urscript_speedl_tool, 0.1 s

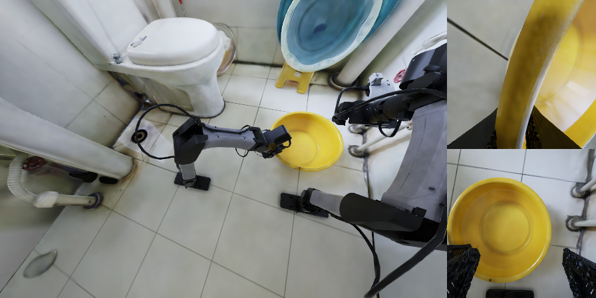R 389 404 284, 9 89 45, 98 0 -19, 94. L 198 625 280, 51 83 20, 80 -55 24, 17. Camera 709, -11 89 43, 99 12 0

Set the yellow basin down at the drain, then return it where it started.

speedl(in_tool([0.000, 0.000, 0.000, 0.00, 0.00, 0.00]), a=5) # right
rq_move(1) # right
speedl(in_tool([0.007, 0.000, -0.001, -0.03, 0.01, 0.01]), a=5) # left
rq_move(255) # left
